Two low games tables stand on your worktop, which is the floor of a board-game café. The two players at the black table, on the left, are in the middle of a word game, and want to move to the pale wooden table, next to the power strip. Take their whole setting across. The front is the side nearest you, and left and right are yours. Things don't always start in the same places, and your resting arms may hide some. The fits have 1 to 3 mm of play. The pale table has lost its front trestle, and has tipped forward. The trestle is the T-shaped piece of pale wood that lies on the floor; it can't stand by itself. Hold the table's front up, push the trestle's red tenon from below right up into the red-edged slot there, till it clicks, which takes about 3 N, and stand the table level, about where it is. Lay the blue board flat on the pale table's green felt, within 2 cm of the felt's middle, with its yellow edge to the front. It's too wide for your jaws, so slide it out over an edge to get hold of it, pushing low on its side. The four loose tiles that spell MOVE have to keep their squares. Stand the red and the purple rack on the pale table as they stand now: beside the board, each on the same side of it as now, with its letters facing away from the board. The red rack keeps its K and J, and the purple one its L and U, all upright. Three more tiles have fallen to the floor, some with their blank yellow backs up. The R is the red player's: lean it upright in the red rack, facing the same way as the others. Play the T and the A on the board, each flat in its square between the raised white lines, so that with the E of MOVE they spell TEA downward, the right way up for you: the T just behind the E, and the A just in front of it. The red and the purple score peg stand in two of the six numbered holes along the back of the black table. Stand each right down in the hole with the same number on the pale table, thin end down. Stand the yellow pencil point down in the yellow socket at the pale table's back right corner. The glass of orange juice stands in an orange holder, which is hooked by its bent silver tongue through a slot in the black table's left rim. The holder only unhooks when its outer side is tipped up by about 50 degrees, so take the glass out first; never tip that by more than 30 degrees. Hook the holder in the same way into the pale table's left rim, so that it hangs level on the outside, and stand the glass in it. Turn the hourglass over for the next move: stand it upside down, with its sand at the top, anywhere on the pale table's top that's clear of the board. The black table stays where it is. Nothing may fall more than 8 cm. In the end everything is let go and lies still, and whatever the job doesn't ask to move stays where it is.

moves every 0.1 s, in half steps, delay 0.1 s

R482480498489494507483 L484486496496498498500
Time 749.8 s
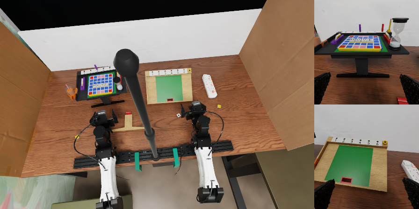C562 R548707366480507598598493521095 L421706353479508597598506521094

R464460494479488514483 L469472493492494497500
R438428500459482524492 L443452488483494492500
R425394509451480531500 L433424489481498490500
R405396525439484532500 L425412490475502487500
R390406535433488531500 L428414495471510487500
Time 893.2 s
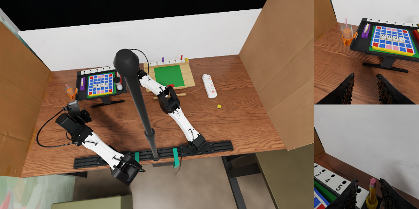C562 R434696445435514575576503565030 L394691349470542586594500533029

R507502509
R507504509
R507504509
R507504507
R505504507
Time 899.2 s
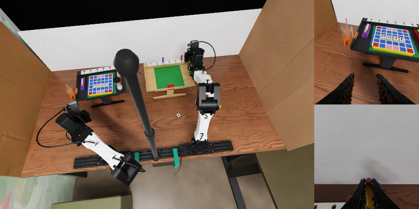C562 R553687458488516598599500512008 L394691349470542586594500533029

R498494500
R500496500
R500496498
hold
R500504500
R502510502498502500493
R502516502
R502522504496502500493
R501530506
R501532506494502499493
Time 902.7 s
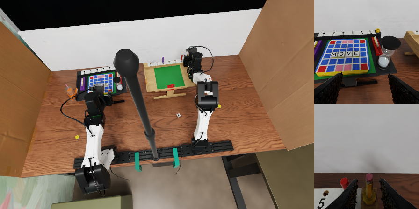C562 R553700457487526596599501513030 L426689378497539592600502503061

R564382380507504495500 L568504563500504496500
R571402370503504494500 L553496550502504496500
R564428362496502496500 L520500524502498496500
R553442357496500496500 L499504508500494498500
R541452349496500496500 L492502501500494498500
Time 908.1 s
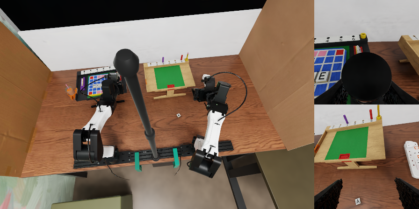C562 R556688378468554578595523523073 L438695400501538592600500499038

R348452535459454546500 L563462512520548536490
R347458523456456542500 L586490507525566551490
R346458515452458539500 L599514500526572561490
R346474509446462535500 L600532486528574565490
R345486505443464530500 L601548474527572569490
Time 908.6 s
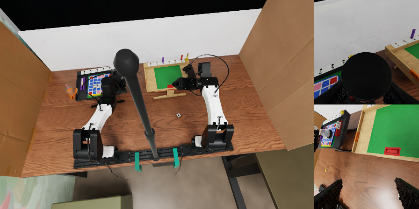C562 R525686384433563539574557535073 L449685404520522595594525475038

R354492493445468525500 L596550463533570570490
R361488486450470521500 L595544457539570568490
R389482483460478516500 L592542447546568567490
R411478485469482513500 L590544441548566565490
R451488485479490510500 L585544432552564563490
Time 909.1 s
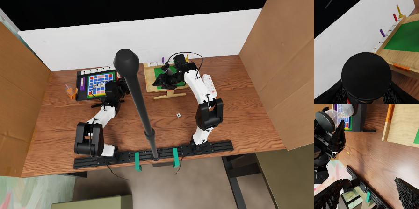C562 R498688382422563500561576524073 L464687400550510586561567457038

R477496486489496507500 L582544428556562560490
R491496489495498506500 L576542421560558558490
R493496491496498504500 L573546417563556557490
R493490493499498506500 L567544410567554553490
R493488493499498506500 L562544406569554549490
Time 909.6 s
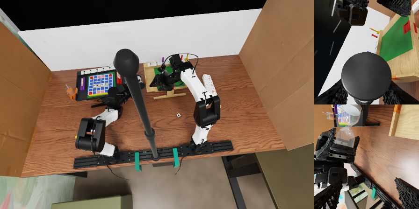C562 R495689380422562495560578519073 L478689390574500567521595478038

R493490493499496506500 L556546403568552545490
R493488493499496506500 L550546400568550541490
R492490495 L537542415557540534490
R494492495 L525540428544532526490
R496494498 L515532449526520517490
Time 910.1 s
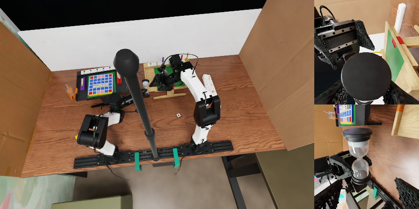C562 R495689380420560493558579519073 L486692376590495543496598520038

R498496500 L510528463513514511490
R500496500 L507526473503510506490
L504524476499508506490
L504524478498506504490
L504524480498504504490
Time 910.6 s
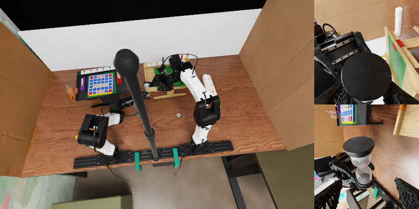C562 R494688379420559493557580519073 L488693373592495538493595530038

L504518484
L503510490
L500504496
hold
hold
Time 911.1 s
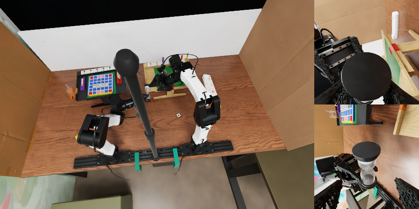C562 R494688379420559493557580520073 L488696371593497536492595529038

hold
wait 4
R485520507498500498500
R473540511496500496500
R465548513494502495500
R467562509489504493500
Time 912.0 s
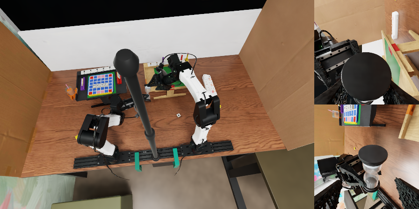C562 R491687380419558494555580525073 L488696371593497536492595529038

R475568506485506490500
R482570502483506488500
R486568503485506488500
R486566503485506488500
R494550499489506491500
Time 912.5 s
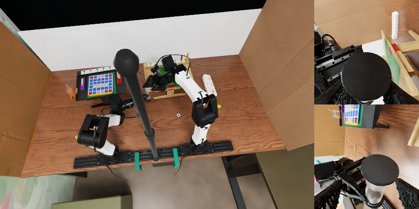C562 R485690380419558493554580526073 L488696371593497536492595529038

R502534496491506493500
R506532499493506493500
R506530499493506493500
R506530499495506493500
R506528499495504493500
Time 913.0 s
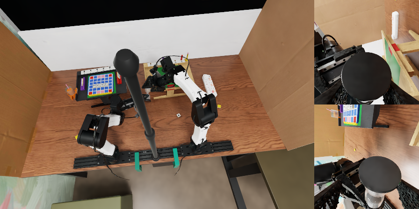C562 R484692380419558493555580524073 L488696371593497536492595529038

R506528499495504493500
R506526499495504493500
R506522499494504495500
R504514500
R502506500
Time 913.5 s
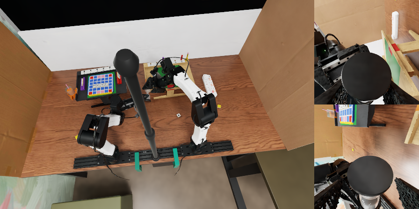C562 R484695380420560493557579522073 L488696371593497536492595529038

hold
hold
R500500500500500500460
R500498500500500500460
R500498500500500500473
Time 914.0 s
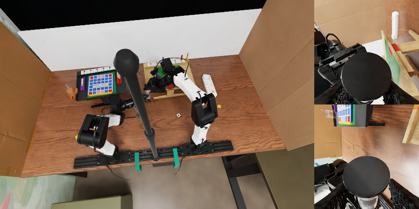C562 R484695380420560493557579521044 L488696371593497536492595529038

R502500502500500500490
R502500502500500500491
R502500502500500500491
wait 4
L500498500500500500515
L500498500500500500515
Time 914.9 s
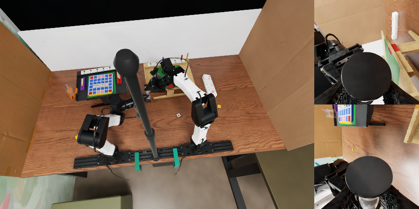C562 R484695380420560493557579521035 L488696371593497536492596529040

L500498500500500500510
hold
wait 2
L469492493502498500500
L437486488504496500500
L406486499484484494500
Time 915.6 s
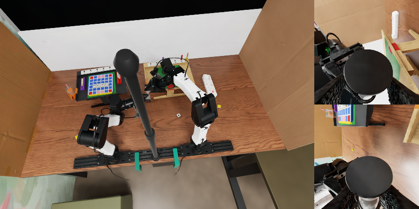C562 R484695380420560493557579521035 L486695371593496538492595530052

L396494512461476486500
R493484527518502498490 L390482533446464475500
R489468553536502498490 L389466549441456468500
R484458595561506492490 L385460547440450460500
R484460621574510485490 L379452546444446456500
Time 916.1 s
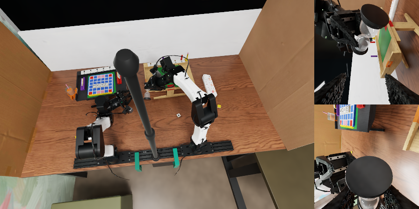C562 R483692384420560500558576529035 L463693376581501559497600502052

R491466634579516478490 L374458534446442452500
R494468638581522476490 L371464525447440448500
R502486641581528472490 L372464511453440445500
R508504640577532470490 L373462503457438443500
R514536640572538467490 L376466492460436440500
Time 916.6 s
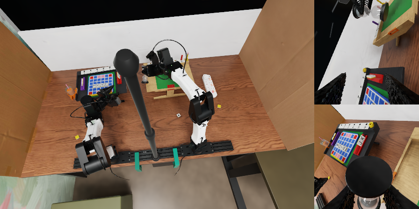C562 R480683410427555540567546558034 L438689380553509585532590470052

R520566641568542467490 L377468482464436440500
R529576615557544470490 L381470468470434439500
R537574592549544473490 L385472460474432437500
R536558560534538479490 L395474449480432438500
R532548539524530484490 L399474442482430438500
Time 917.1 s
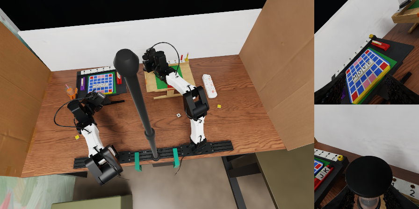C562 R482687434445533577583509556034 L415688373517521596575560473052

R522540516511520489490 L408478433486430436500
R518536504503514492490 L415478427490428437500
R510528499500510496490 L427482422496430439500
R506520499500508498490 L436484419498430443500
R504516498 L456502435499444450500
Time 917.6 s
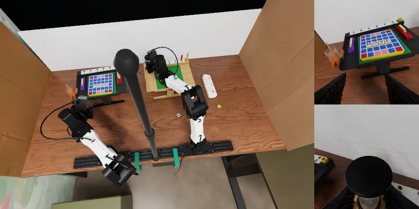C562 R485690437453529583587500549034 L399689357483535592597522510052

R504516498 L470518455498456458500
R504514498 L482512476501474472500
R502514498 L487508489500484482500
R502512498 L492502495501490490500
R502506500 L494502497501494494500
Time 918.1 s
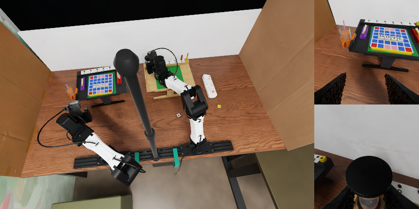C562 R485692436455529584588500548034 L395691350471541587595503530052

L496500498500496496500
L496500498
hold
hold
hold
